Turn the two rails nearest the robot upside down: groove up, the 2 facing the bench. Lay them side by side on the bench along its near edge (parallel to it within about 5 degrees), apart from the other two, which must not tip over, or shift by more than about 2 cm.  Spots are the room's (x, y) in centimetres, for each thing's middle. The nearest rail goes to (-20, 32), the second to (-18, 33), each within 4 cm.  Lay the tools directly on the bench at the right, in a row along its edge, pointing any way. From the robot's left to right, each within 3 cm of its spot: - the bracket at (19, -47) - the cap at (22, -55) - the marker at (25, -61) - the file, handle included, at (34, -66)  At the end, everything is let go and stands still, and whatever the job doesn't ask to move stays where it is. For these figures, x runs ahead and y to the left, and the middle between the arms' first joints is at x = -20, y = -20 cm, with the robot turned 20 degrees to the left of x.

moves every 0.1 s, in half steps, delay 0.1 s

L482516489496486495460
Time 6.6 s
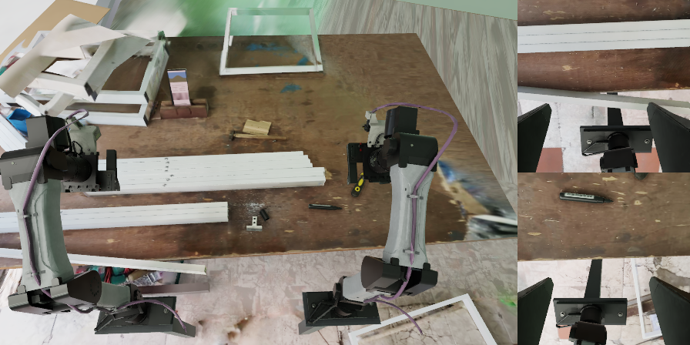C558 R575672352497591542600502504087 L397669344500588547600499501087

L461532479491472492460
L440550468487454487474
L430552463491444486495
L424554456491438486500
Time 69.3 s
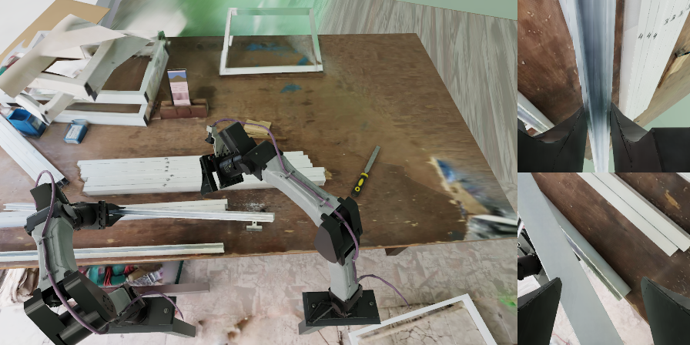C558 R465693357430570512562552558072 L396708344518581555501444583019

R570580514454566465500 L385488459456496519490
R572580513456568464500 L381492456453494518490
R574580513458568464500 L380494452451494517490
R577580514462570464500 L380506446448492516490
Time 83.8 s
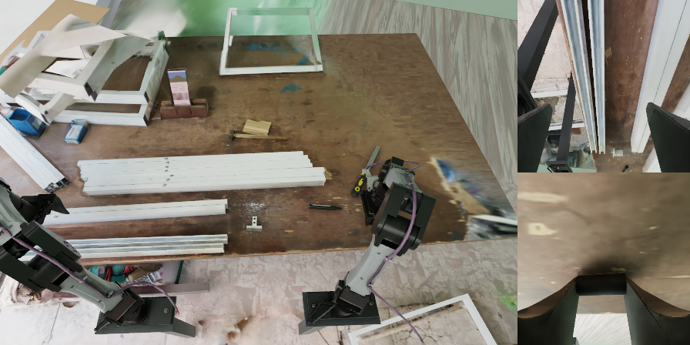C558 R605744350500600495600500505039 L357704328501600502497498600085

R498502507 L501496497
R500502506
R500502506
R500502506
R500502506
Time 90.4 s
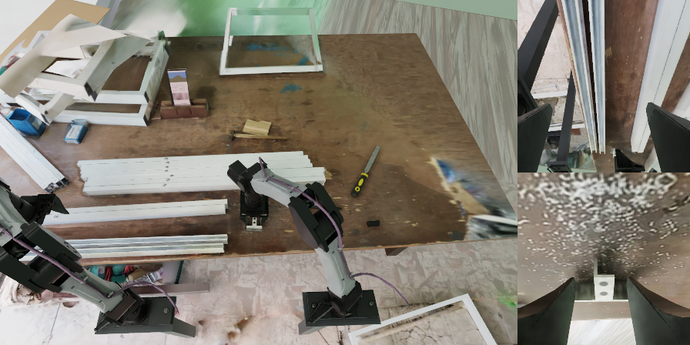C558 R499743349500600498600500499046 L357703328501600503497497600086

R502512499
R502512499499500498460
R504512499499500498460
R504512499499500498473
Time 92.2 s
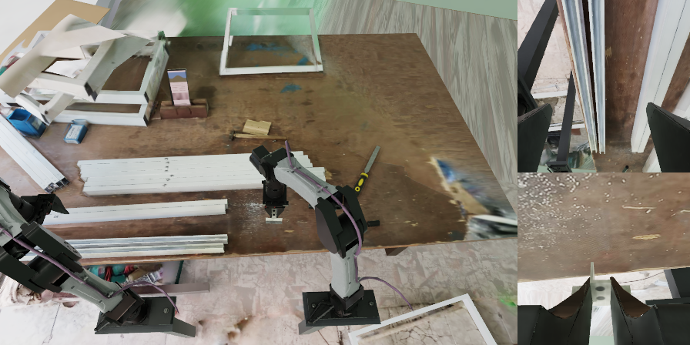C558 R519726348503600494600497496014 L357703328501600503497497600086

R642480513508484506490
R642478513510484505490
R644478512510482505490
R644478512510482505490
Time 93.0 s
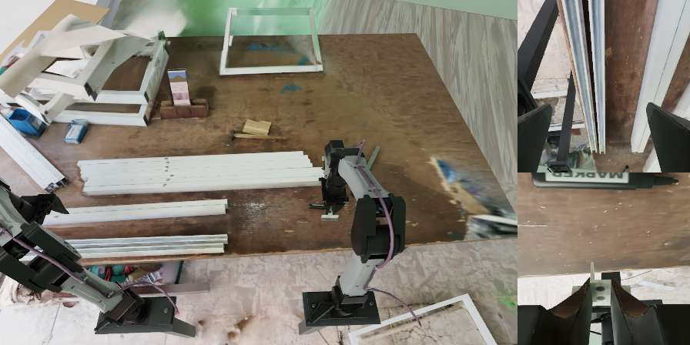C558 R566726351500600493600499498014 L357703328501600503497497600086

R615536509509480501490
R573562503504482501490
R540580495498486501490
R516572490496488501490
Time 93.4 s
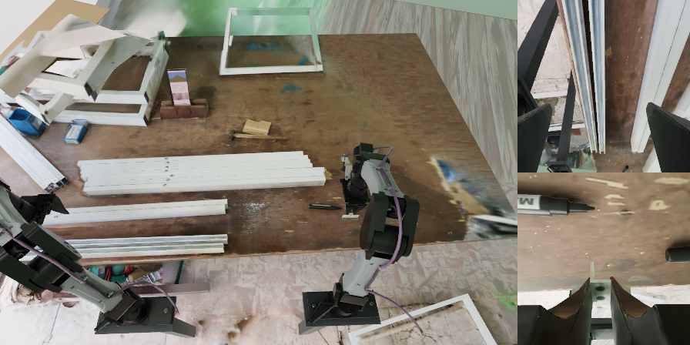C558 R582733354500600498600500502014 L357703328501600503497497600086

R509554490496492501490
R509536495
R509530497
R509520495
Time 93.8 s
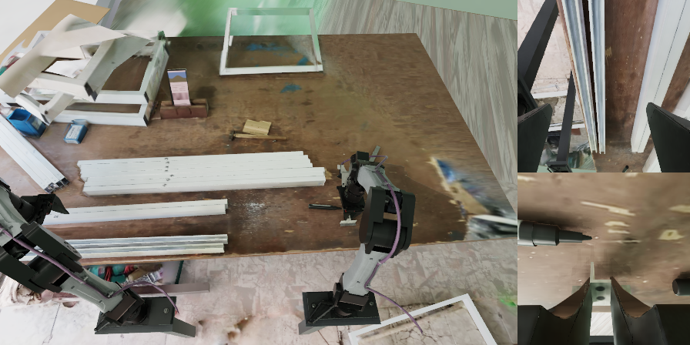C558 R582742353500600497600500505014 L357703328501600503497497600086

R509510495
R509504497
R510504499
R510504499
R510504499
R510502499
R510502499
R510502499
R510502499
R510502499
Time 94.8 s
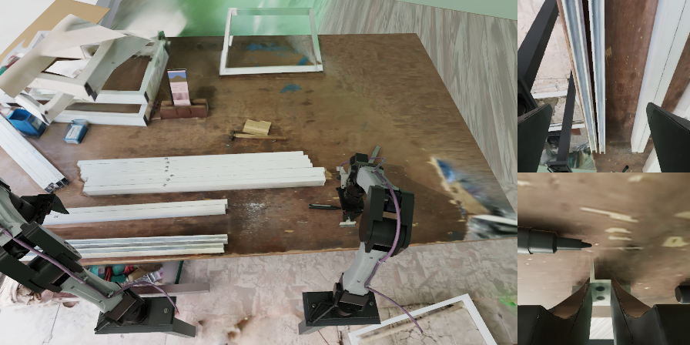C558 R582743353500600496600500506014 L357703328501600503497497600086

R508502497
R504502499
hold
hold
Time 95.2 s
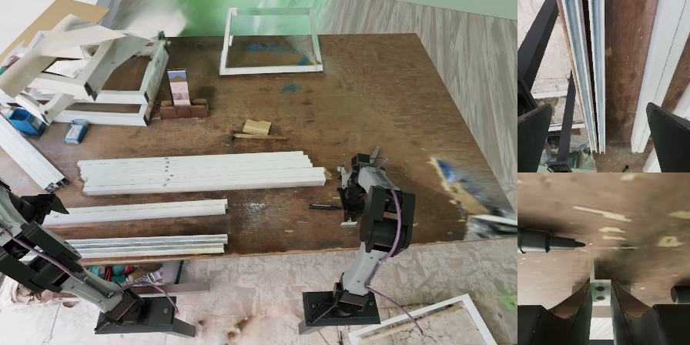C558 R583743353500600496600500506014 L357703328501600503497497600086

hold
R502500499501500502516
R502498499500500500516
R500484500500500500513
R500470500
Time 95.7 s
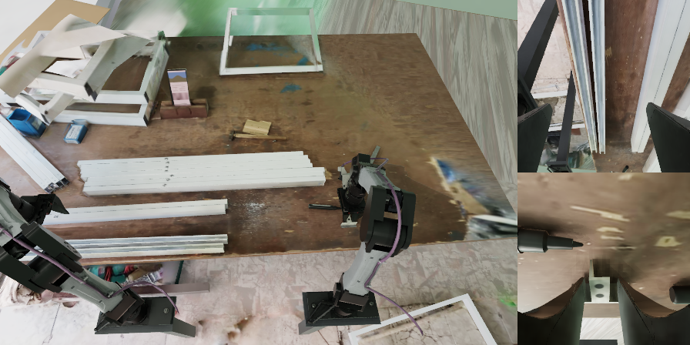C558 R584744352500600496600500507029 L357703328501600503497497600086

R499436503
R502402512508500499500
R496380533516482499500
R490368544520464497500
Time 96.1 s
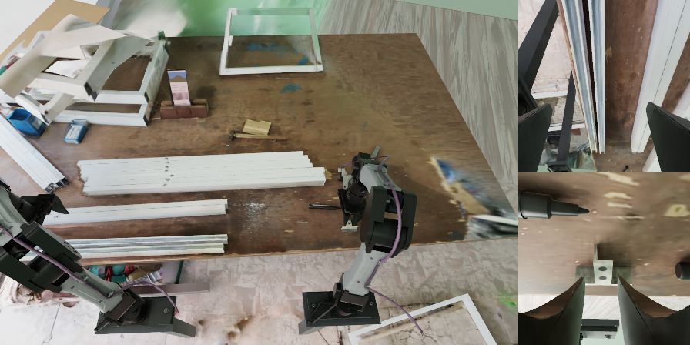C558 R583739348499599488600502506029 L357703328501600503497497600086

R480398547520446497518
R471430544518434498518
R466454537513428500510
R465460533511424501500
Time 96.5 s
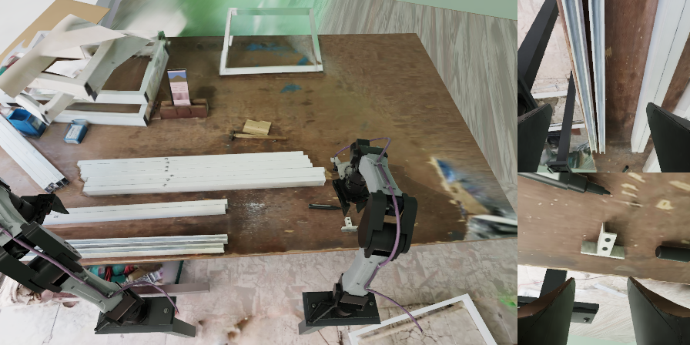C558 R580726354500600492595502531047 L357703328501600503497497600086

R466464537513424500500
R465468535511422501500
R467468532511422501500
R465468535509422501500
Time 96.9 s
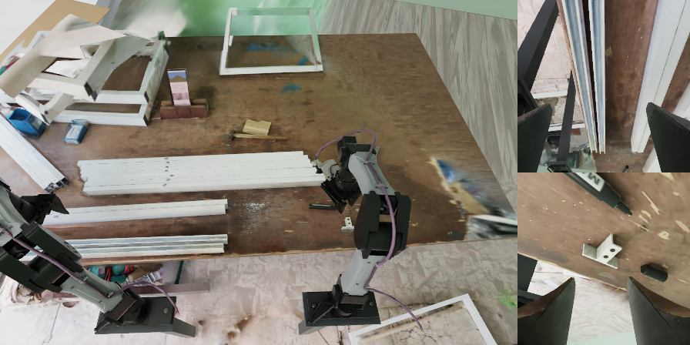C558 R575725357501600494577503563047 L357703328501600503497497600086

R465468533509422501500
R464470536509422501500
R463478534509422501500
R461484534509422501500
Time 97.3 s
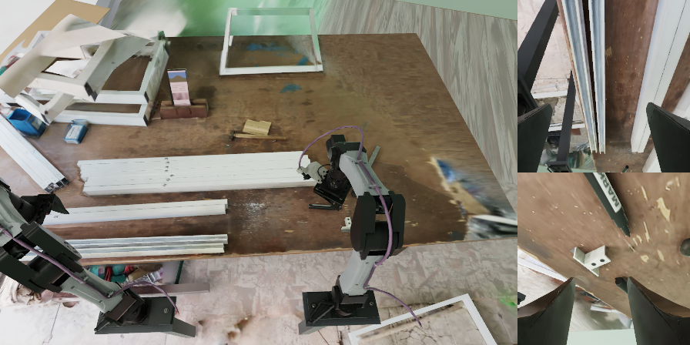C558 R570724361502600495548503587047 L357703328501600503497497600086

R464510531507426502500
R467534528506432500500
R475546515502452499500
R485546499497470499500
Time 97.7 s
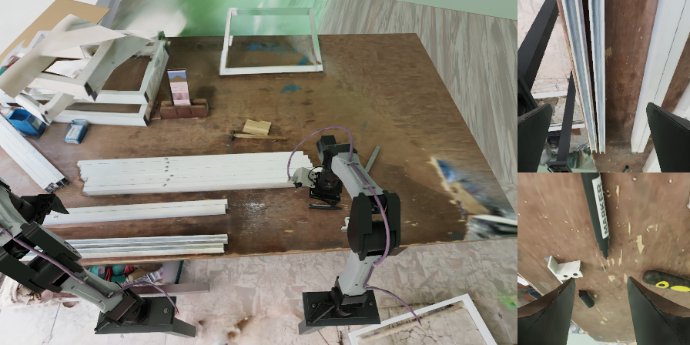C558 R566725366502600500519499598047 L357703328501600503497497600086

R490528497497484499500
R492510496497490499500
R491502499
R492500501
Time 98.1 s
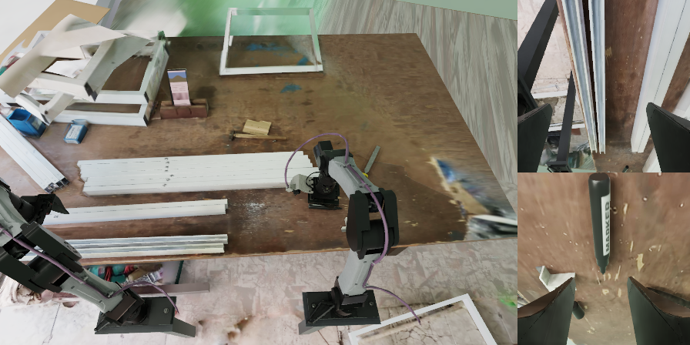C558 R564731366502600499508501600047 L357703328501600503497497600086

R492500501
R492500501
R492498501
R490498501
R492498501
R492498501
R494498500
R494498500
R494498500
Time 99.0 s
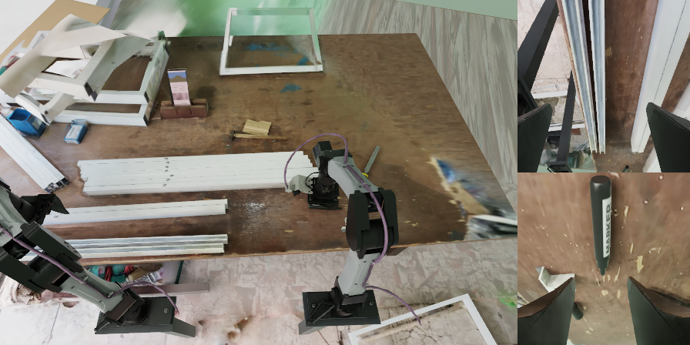C558 R564732366502600499507501600047 L357703328501600503497497600086

R494498500
R494498500
R496498499
hold
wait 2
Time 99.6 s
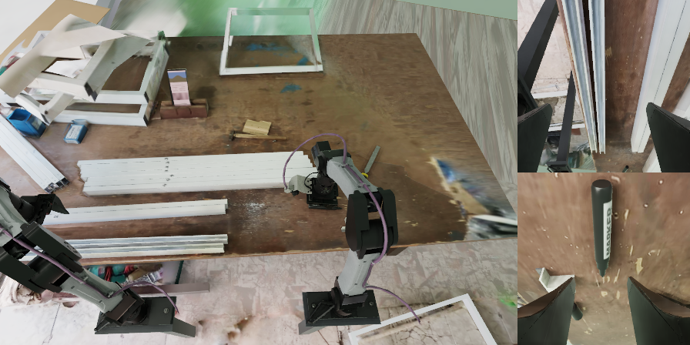C558 R563732366502600499506501600047 L357703328501600503497497600086

R498516501
R498534501
R499550498
R501556491
R502550493
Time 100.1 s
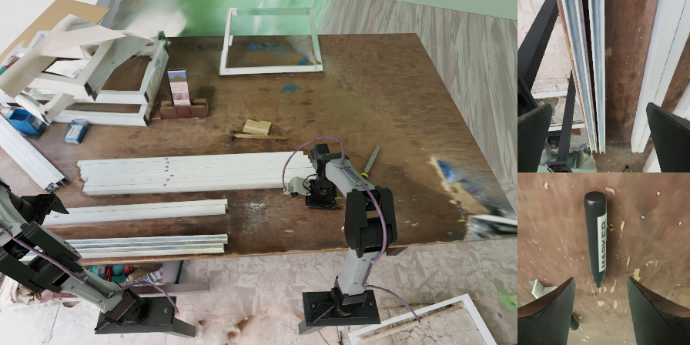C558 R563737367502600500506500600047 L357703328501600503497497600086

R502542493
R501534496
R501530496
R501520496
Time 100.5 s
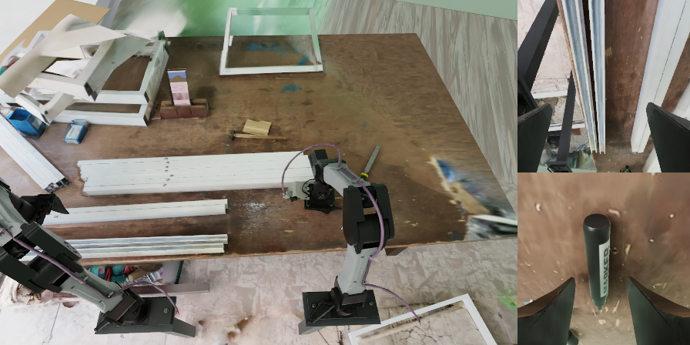C558 R563743367502600500506500600047 L357703328501600503497497600086

R502512493
R502510493498502501460
R502510493498502501460
R502510489496502501472
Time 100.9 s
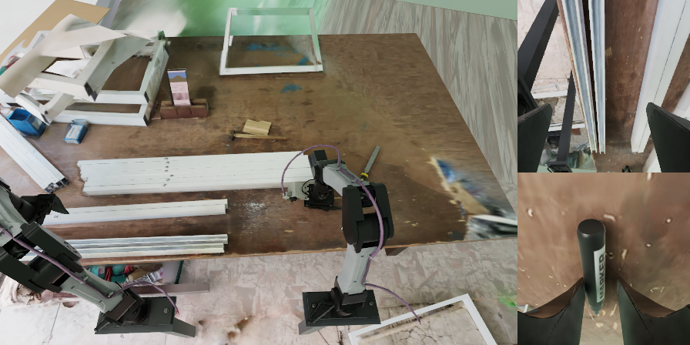C558 R563744368503600501505499600022 L357703328501600503497497600086

R501510489496502501484
R501510489496502501484
R501510489496502501484
R501500489
R502488489
R501454489
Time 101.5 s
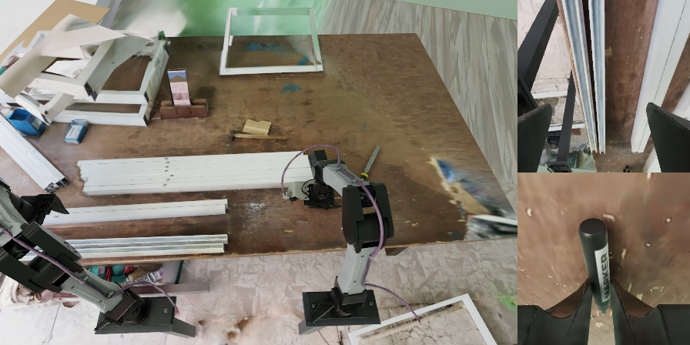C558 R563744368503600501505499600016 L357703328501600503497497600086

R500422494
R517386513510518503490
R536362530520532504490
R562384526522552503490
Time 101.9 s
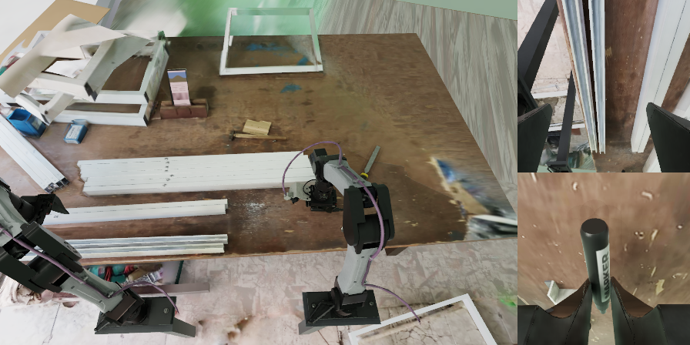C558 R565737362505599491507509599016 L357703328501600503497497600086

R582420517520566502490
R590452505513572502490
R590464499511574501490
R589468501513576500490
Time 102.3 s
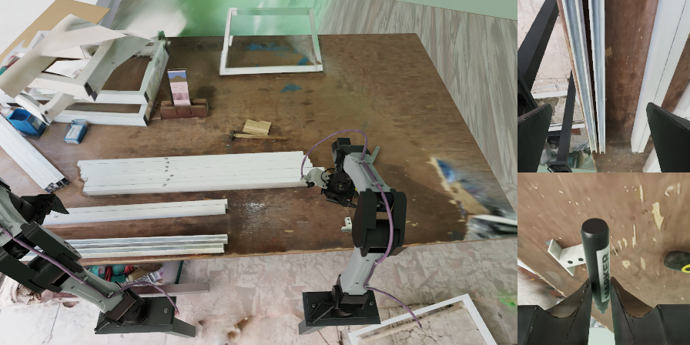C558 R578728362503600494537505593016 L357703328501600503497497600086

R589472499511576501490
R590476499508576499490
R592482498506576500490
R592488496506576500490
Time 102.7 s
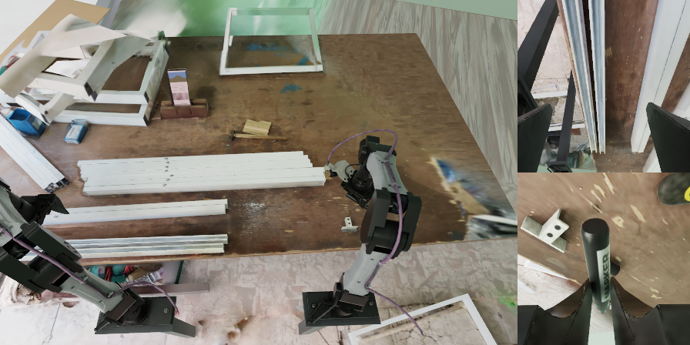C558 R594726360502600496569502573016 L357703328501600503497497600086

R591486494506578500490
R592486496506578500490
R592486498506578500490
R588514497506574500490
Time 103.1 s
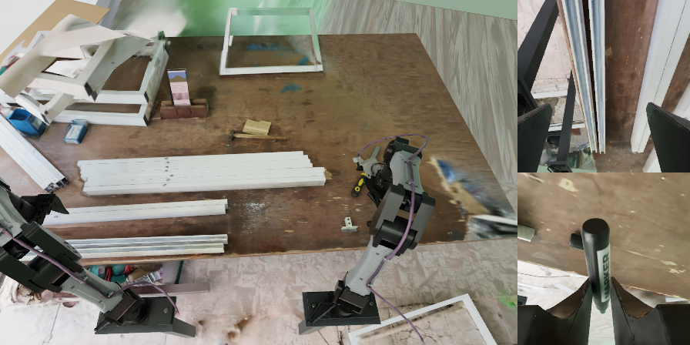C558 R609726357501600495591501542016 L357703328501600503497497600086

R583540497506570500490
R555562500504550501490
R532570506504532501490
R510556503503518501490
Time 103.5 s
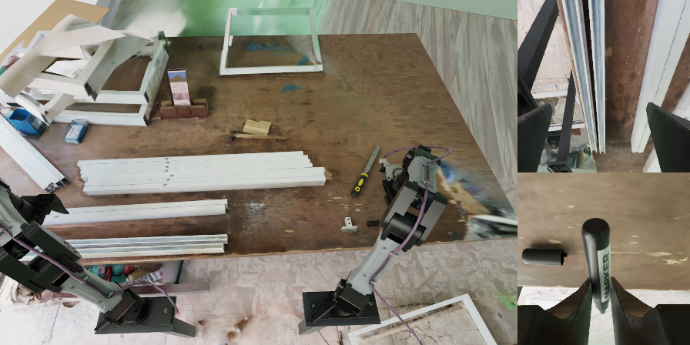C558 R621734355501600496599500513015 L357703328501600503497497600086

R498548494499512503490
R500538494501510502490
R501532497501508502490
R501520497501506502490
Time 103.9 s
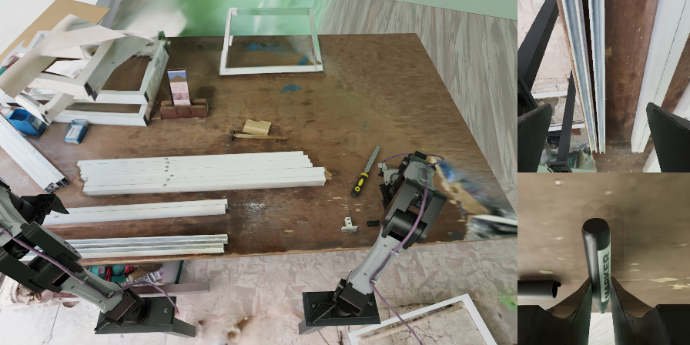C558 R621742356501600496600500509015 L357703328501600503497497600086

R501510497501506502490
R503504497501506502490
R504502499503506501490
R504502499503506501490
R504502499503506501490
R503502497503506501490
R504502499503506501490
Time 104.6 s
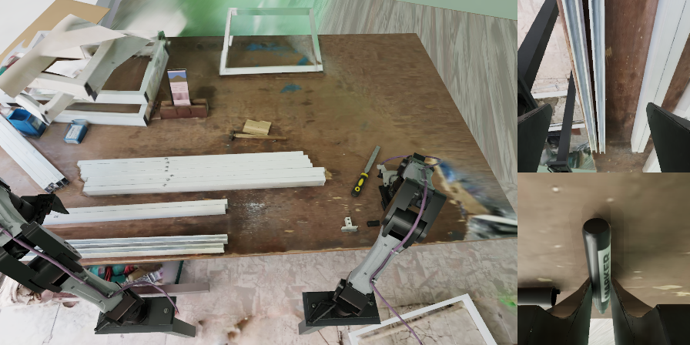C558 R621744355500600496600500509015 L357703328501600503497497600086

R503500497501506502490
R503500497501506502490
R504498499501506502516
R503498497501506502516
R504482499501506502514
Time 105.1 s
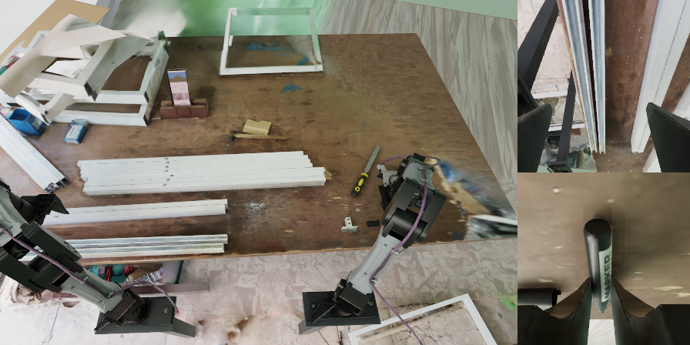C558 R621744355500600496600500509023 L357703328501600503497497600086

R506468498
R509430501
R515394512507504496500
R509376552516518492500
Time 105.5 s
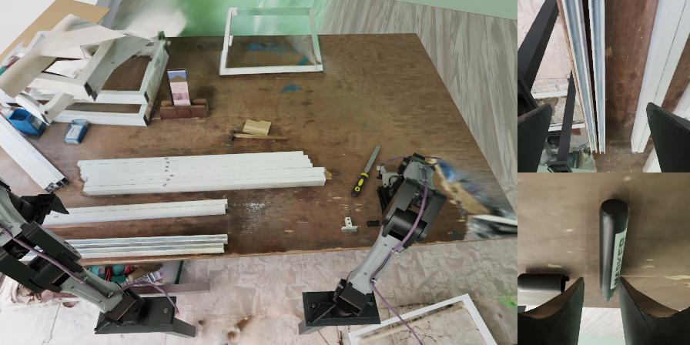C558 R619741353496600491600504508030 L357703328501600503497497600086

R497372584523532488500
R477404620529548486527
R453448641527560491527
R436486642520568497515
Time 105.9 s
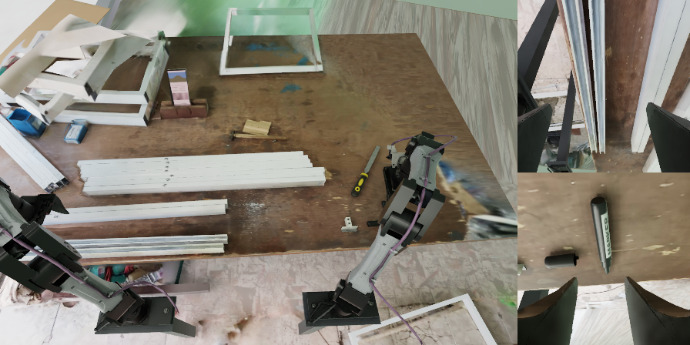C558 R619724365502600501600498495050 L357703328501600503497497600086

R435504638517574501500
R443512625519572500500
R453518615520568497500
R473524577514550497500
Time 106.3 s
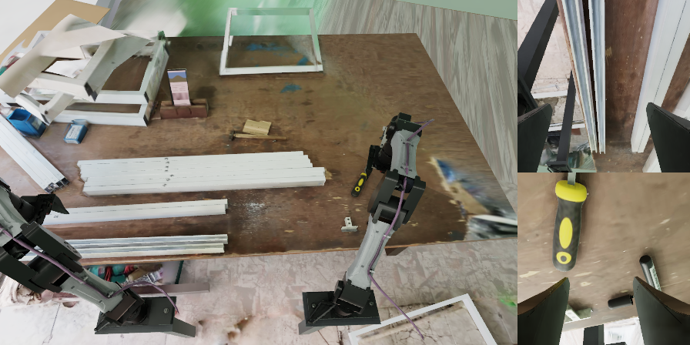C558 R608727386504600508594499465057 L357703328501600503497497600086

R490528546509534497500
R501514523507520496500
R506502511505512496500
R502498499499508498500
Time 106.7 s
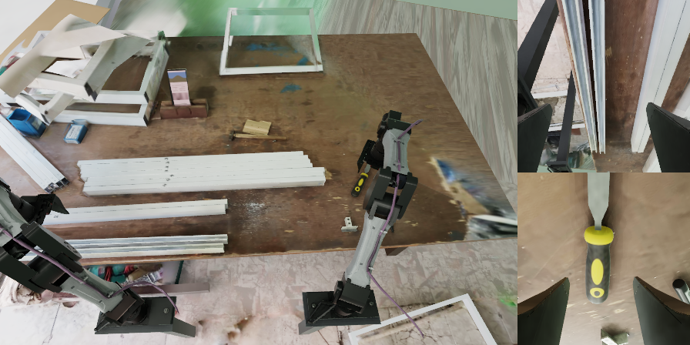C558 R605732393505599512587501452057 L357703328501600503497497600086

R503494501501506496500
R503494501
R503494501
R503494501
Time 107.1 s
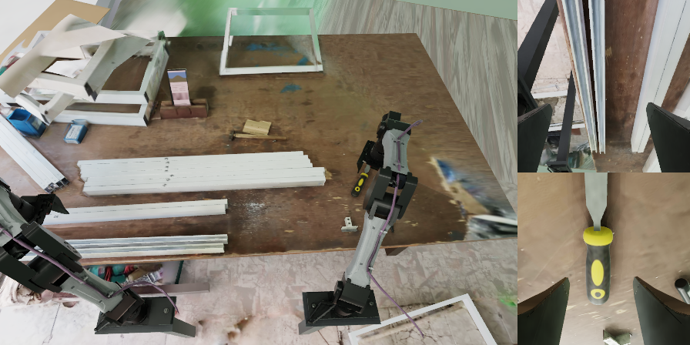C558 R605732393506599511586501449057 L357703328501600503497497600086

R503492503
R503490503
R503490503
R501490504
R503490503
R503490503
R503490503
R503490503
R503490503
R501490504
R501490504
R501490504
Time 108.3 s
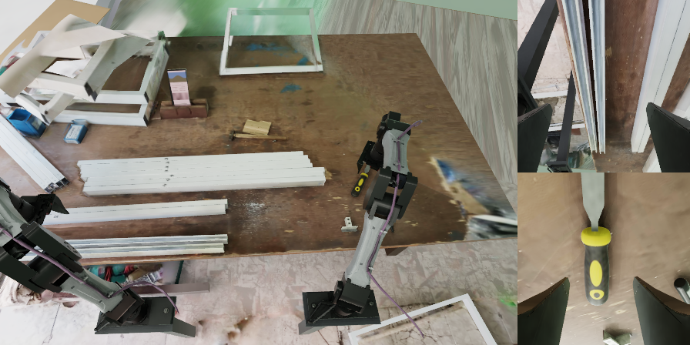C558 R605733393507599511586500449057 L357703328501600503497497600086

R499490504
R499492504
R499490504
R499490504
R499490504
R499490504
R494508508
R489526512
R488542508
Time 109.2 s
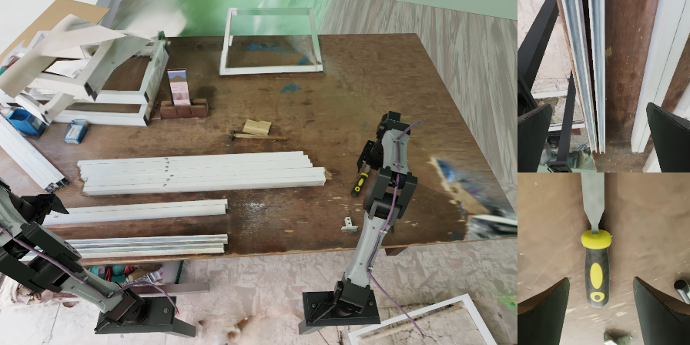C558 R605733394508599512586500448057 L357703328501600503497497600086

R489548499
R494546496
R498544494
R499538496
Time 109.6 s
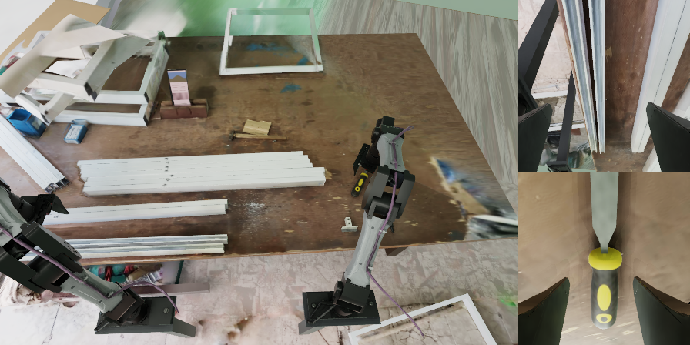C558 R604740395508599513586500449057 L357703328501600503497497600086

R499536496
R498530494
R497522492
R498518494494500502460
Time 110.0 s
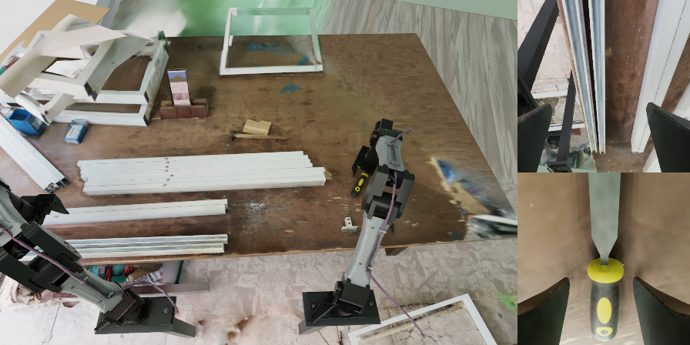C558 R604743395508599514586500449057 L357703328501600503497497600086

R498518494496500501460
R499516496496500501460
R497516497497500503474
R497516497497500503474
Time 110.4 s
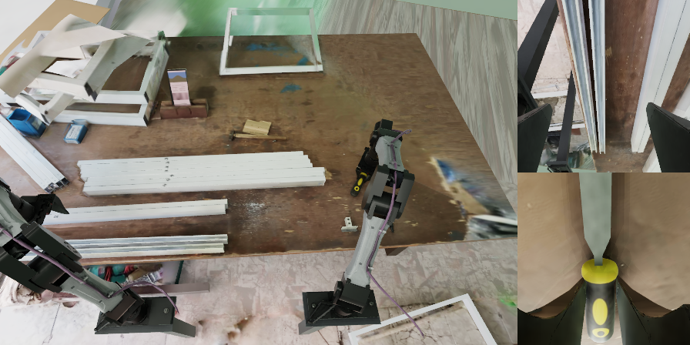C558 R604743395508599513586500448026 L357703328501600503497497600086

R497516497496500501474
R497504497
R497492497
R497458497
R499424503
R523394500508490499490
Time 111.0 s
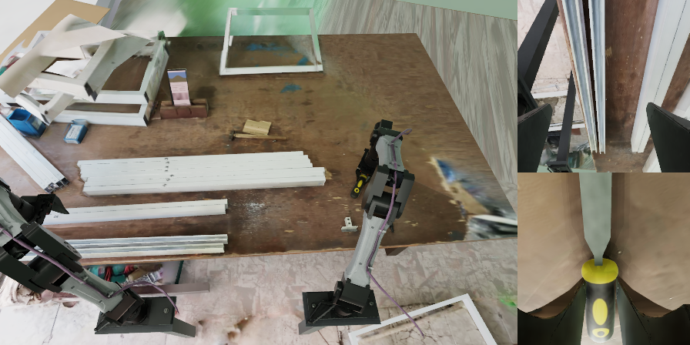C558 R603741392506600508586498449026 L357703328501600503497497600086

R544380491512482498490
R572408456510466499490
R603424435515456499490
R619440415514448497490
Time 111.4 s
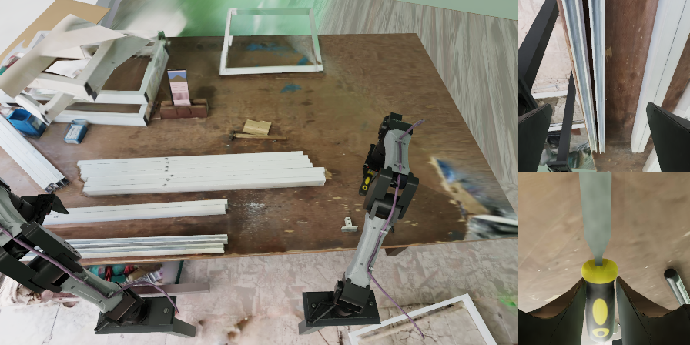C558 R608731388504600506590499456026 L357703328501600503497497600086

R616448406512442498490
R606456407512436498490
R601460411513432500490
R593486420515436499490
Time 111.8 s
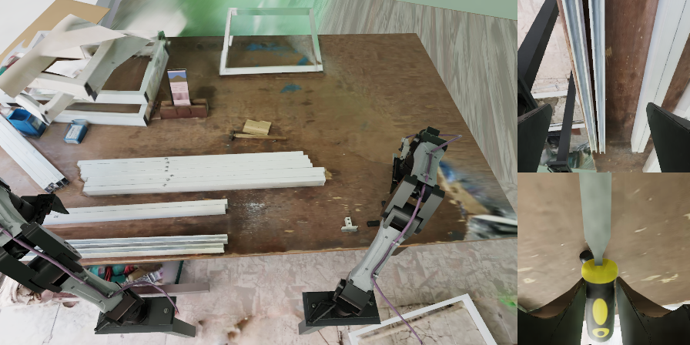C558 R627729371502600507597500476026 L357703328501600503497497600086

R586512429515440499490
R552536455512454498490
R523548480510468499490
R506536498510480499490
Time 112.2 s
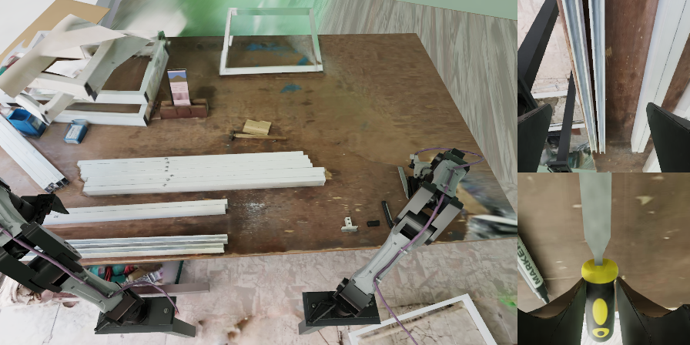C558 R641737360499600510600501498026 L357703328501600503497497600086

R499522503509486501490
R499514504509492501490
R499514504509494501490
R497506503507494502490
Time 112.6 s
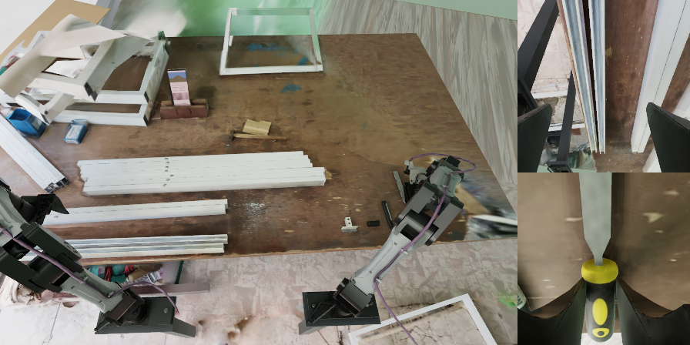C558 R641743360500599511600500504026 L357703328501600503497497600086

R497506503505494502490
R496506501504494505490
R496506501504496505490
R496506501504496505490
R496506501504496505490
R496506501504496505490
R496506501504496505490
R496506501504496505490
R495506504504496505490
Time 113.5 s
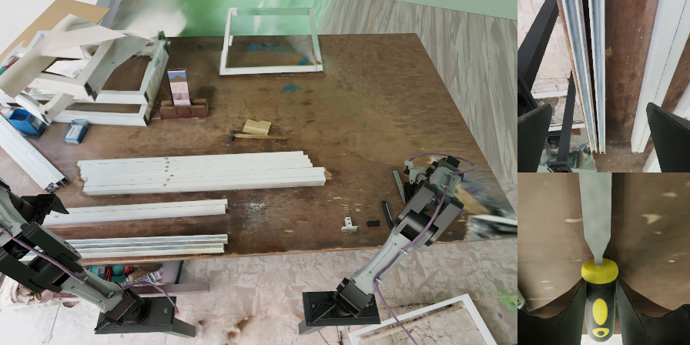C558 R641743360500599512600499505026 L357703328501600503497497600086

R495502504504496505516
R494500502503498503516
R494486502503498503514
R496472501
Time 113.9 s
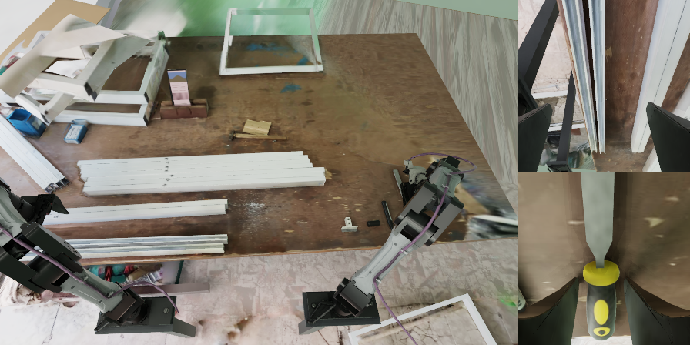C558 R641743360499599513600500506041 L357703328501600503497497600086

R498438501
R501404504
R503366516515502495500
R494344519522502490500
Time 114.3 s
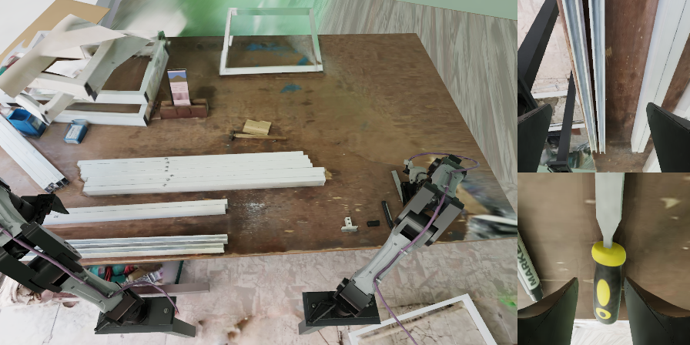C558 R638739358494599509600505506041 L357703328501600503497497600086

R463336515535506490540
R439338514545510489540
R408352504547512495528
R391374501547512501506
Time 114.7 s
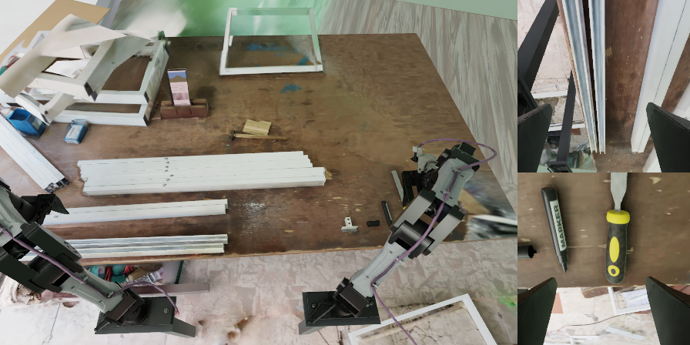C558 R633717358499597523600500505082 L357703328501600503497497600086

R392396499542512505500
R399406496538512506500
R422426499530510507500
R441444499523510507500
